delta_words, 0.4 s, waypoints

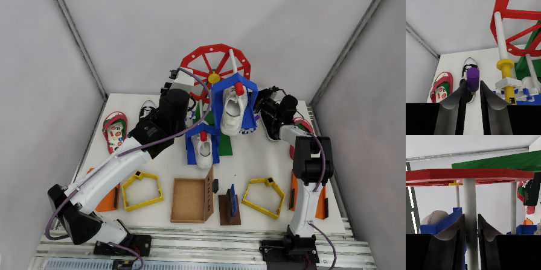R 190 682 675, -77 -11 63, -18 98 -4, 14. L -96 539 523, -14 16 98, 95 31 8, 14. Camera 931, 2 82 57, 100 -3 0

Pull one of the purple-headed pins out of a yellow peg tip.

R right 0 close 14 L left 66 down 32 away 5 tipnear 14 ccw 3 tipright 13 close 14
